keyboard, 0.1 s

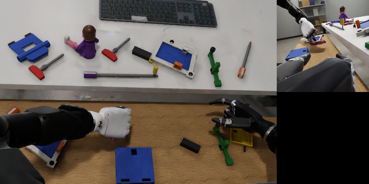R 327 724 469, -100 2 5, 5 15 99, 55, tips -22 81 169, -24 151 176, -27 102 120, -46 104 116, -64 103 111. L 45 788 430, 1 87 50, 100 0 -3, 16, tips -5 94 163, -4 134 173, 7 99 122, 26 105 118, 44 109 116. Camera 713, 12 81 58, 99 -14 0

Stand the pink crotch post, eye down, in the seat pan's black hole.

R> z5 L> d2 r7 s1 k2 q2 l2 x16
